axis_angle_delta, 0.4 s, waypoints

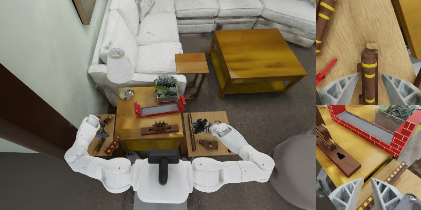R 421 -260 153, 49 54 -68, 74 -67 0, 19. L 363 486 37, 0 1 -100, -34 -94 -1, 35. Camera -98 8 1389, 50 1 -87, 0 -100 -1

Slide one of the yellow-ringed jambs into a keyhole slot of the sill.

right position: 0.0 -0.1 0.0; rotation: -0.34 -0.55 -0.76 0.1; gripper: 1.8
left position: -0.2 0.1 -2.1; rotation: -0.97 0.04 0.26 0.6; gripper: 0.0
